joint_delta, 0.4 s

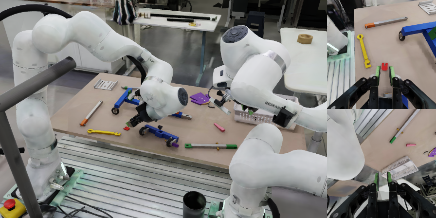R joints 73 -87 1 -159 -29 68 -77, 155 -365 273, 40 -22 -89, 60 79 8, 21. L joints -49 11 -20 -126 31 91 -155, 245 120 53, 21 74 -64, 96 -27 0, 22. Camera -731 -326 829, 80 24 -55, 29 -96 0

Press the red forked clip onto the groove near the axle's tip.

R466538371518409556493501 L500499500501496503502499
